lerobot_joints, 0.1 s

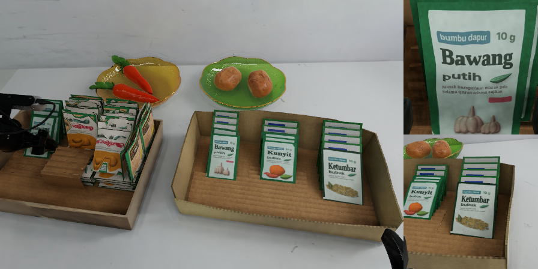R joints 4 -1 2 -1 18 7, 178 -280 140, 96 7 -27, 5 -100 -8, 100. L joints 25 118 -75 -45 29 69, 470 425 35, 55 -10 -83, -17 -99 1, 84. Camera 6 22 530, 70 1 -72, -1 -100 -2
{"right_j1.pos": 3.8, "right_j2.pos": -1.4, "right_j3.pos": 1.9, "right_j4.pos": -1.3, "right_j5.pos": 18.0, "right_j6.pos": 6.6, "right_grip.pos": 100, "left_j1.pos": 25.4, "left_j2.pos": 117.6, "left_j3.pos": -75.3, "left_j4.pos": -44.8, "left_j5.pos": 29.2, "left_j6.pos": 68.7, "left_grip.pos": 84}

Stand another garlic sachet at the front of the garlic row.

{"right_j1.pos": 3.8, "right_j2.pos": -1.4, "right_j3.pos": 1.9, "right_j4.pos": -1.3, "right_j5.pos": 18.0, "right_j6.pos": 6.6, "right_grip.pos": 100, "left_j1.pos": 25.0, "left_j2.pos": 118.0, "left_j3.pos": -75.2, "left_j4.pos": -45.4, "left_j5.pos": 28.5, "left_j6.pos": 68.6, "left_grip.pos": 84}
